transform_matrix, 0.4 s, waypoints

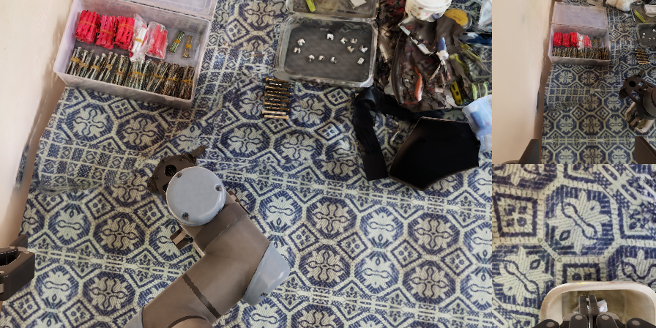R 471 99 27, 0 0 -100, 72 -69 0, 5. L 373 304 449, 48 0 -88, 0 -100 1, 87. Camera 336 11 1161, 22 3 -98, 15 -99 0
right matrix: 0.690 0.724 0.000 0.471 0.724 -0.690 0.001 0.099 0.001 -0.001 -1.000 0.027; gripper: 0.005
left matrix: 0.878 0.005 0.480 0.373 0.008 -1.000 -0.004 0.304 0.479 0.008 -0.878 0.449; gripper: 0.087

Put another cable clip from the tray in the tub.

right matrix: 0.700 0.714 -0.003 0.482 0.714 -0.700 -0.002 0.092 -0.003 -0.001 -1.000 0.068; gripper: 0.015
